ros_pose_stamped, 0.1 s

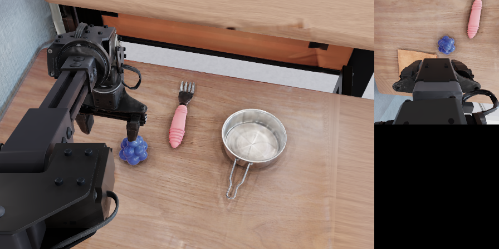R 339 91 96, 0 6 -100, 6 -100 -6, 56. Camera -2 -98 628, 56 13 -82, 23 -97 0
pose: {position: {x: 0.3390, y: 0.0912, z: 0.0960}, orientation: {x: -0.999, y: -0.032, z: 0.002, w: 0.029}}
gripper: {position: 0.0560}

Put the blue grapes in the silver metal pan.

pose: {position: {x: 0.3471, y: 0.0823, z: 0.0841}, orientation: {x: -1.000, y: 0.014, z: 0.002, w: 0.019}}
